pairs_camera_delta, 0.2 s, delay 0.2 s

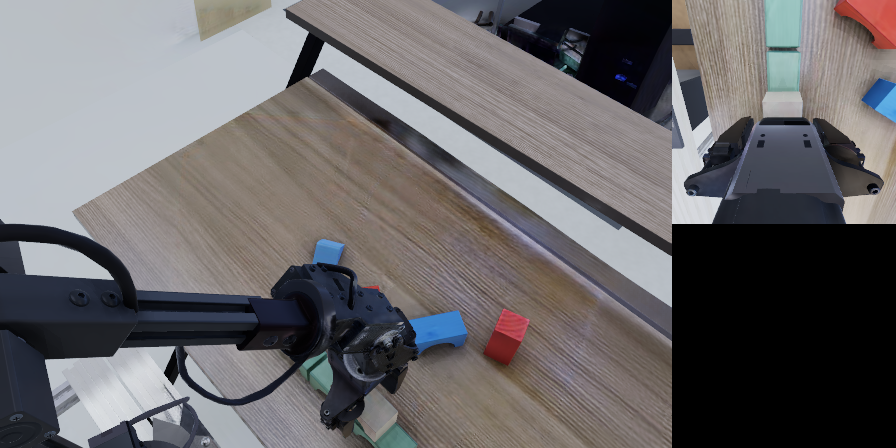R 27 166 546, 1 61 79, 73 -54 41, 55. Camera 589, 0 -61 -79

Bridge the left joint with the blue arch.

position x=+14 y=-34 z=-16 rotation rx=-0.3 ry=-7.2 rz=-8.7 grip=+1
